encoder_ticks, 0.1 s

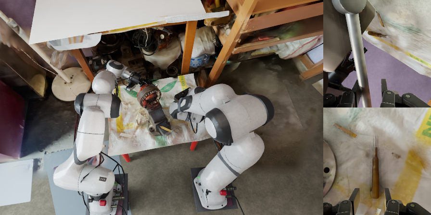R joints 37 0 -20 -159 32 173 -42, 425 -201 79, 22 13 -97, 47 -88 -1, 40. L joints -12 64 10 -63 -73 76 -83, 602 -22 126, -48 -84 -23, 77 -29 -57, 32. Camera -181 -21 1212, 50 -3 -87, -8 -100 -1
2474,2053,1819,233,2408,4019,1567,40,1910,2780,2167,1330,1214,2908,1103,32

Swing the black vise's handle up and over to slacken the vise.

2475,2061,1820,238,2412,4021,1565,40,1907,2776,2167,1329,1217,2908,1103,32
